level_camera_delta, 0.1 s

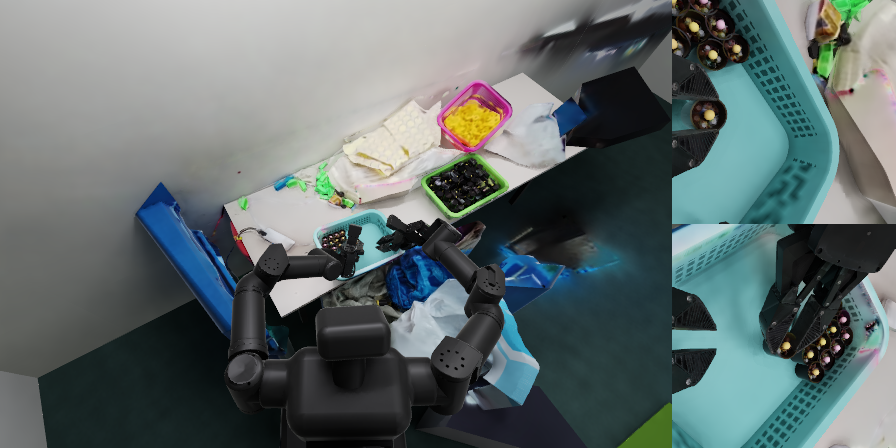R 182 1303 680, -59 79 16, 25 0 97, 17. L 82 1327 701, 20 70 69, 96 0 -27, 27. Camera 1388, 0 86 51, 100 0 0

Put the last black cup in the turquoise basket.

R500500500500500500499 L501519498500501500490
